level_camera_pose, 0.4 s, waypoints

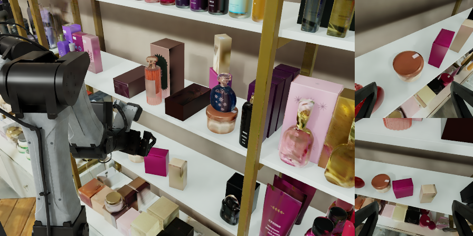R -118 525 742, 43 46 78, 88 -4 -47, 96. L -260 661 942, 87 44 22, 25 -1 -97, 98. Camera 487, 0 53 85, 100 1 0
R470631435543546578588496453096 L435665486587544522525499403098

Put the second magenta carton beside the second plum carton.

R480633428540547579589500455098 L447670480592540504505499400098
